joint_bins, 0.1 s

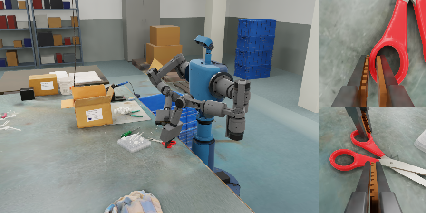R joints -31 97 -81 -153 -41 -140, 352 162 50, 36 74 -57, 90 -43 0, 0. L joints 1 38 -110 -90 72 3, 383 263 17, 14 -27 -95, -87 -49 0, 7. Camera 942 1678 811, -32 -88 -34, -94 34 0

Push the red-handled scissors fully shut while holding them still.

125 128 128 127 131 126 0 128 128 128 128 128 128 0
